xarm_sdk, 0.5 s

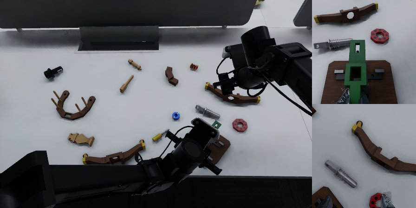R 414 -219 162, 42 9 -90, 20 -98 -1, 52. L 264 -121 98, 65 -57 -51, -66 -75 -1, 10. Camera 4 4 707, 54 2 -84, -1 -100 -3
right.set_servo_cartesian([414.4, -219.2, 161.9, -179.6, -25.3, 11.1])
right.set_gripper_position(499)
left.set_servo_cartesian([264.2, -121.2, 98.3, -179.2, -59.5, -42.1])
left.set_gripper_position(97)

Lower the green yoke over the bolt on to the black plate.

right.set_gripper_position(500)
left.set_servo_cartesian([263.6, -121.1, 93.1, -179.9, -59.0, -41.0])
left.set_gripper_position(0)
